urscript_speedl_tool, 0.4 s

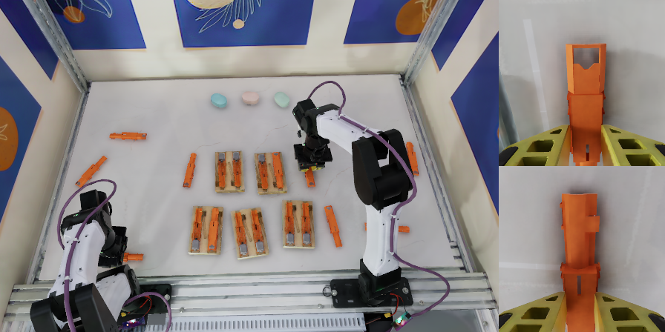R 168 934 548, 0 100 0, 100 0 9, 18. L -367 934 280, -9 100 2, 2 -2 100, 18. Camera 954, -1 86 51, 100 2 0

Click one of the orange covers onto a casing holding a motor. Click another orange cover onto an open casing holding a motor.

speedl(in_tool([-0.005, -0.005, -0.102, 0.00, 0.00, 0.00]), a=5) # right
rq_move(229) # right
speedl(in_tool([-0.001, 0.007, -0.108, 0.00, 0.00, 0.10]), a=5) # left
rq_move(242) # left
